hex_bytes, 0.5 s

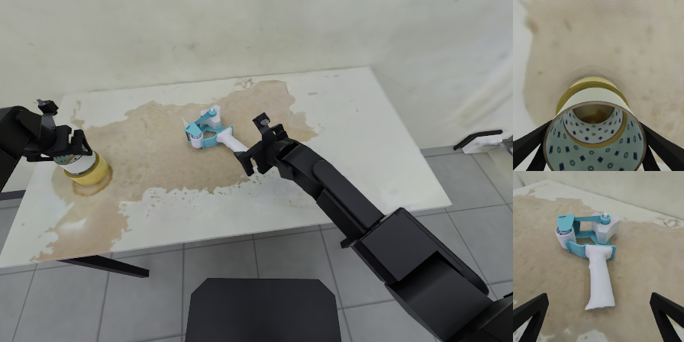R -15 500 368, -61 47 63, 72 0 69, 100. L -500 517 348, -1 98 21, 98 -3 18, 80. Base. Camera 604, 0 87 50, 100 0 0

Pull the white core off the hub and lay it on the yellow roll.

7FC8027FF80080080000080A7DD8217FF8267F9911800800800
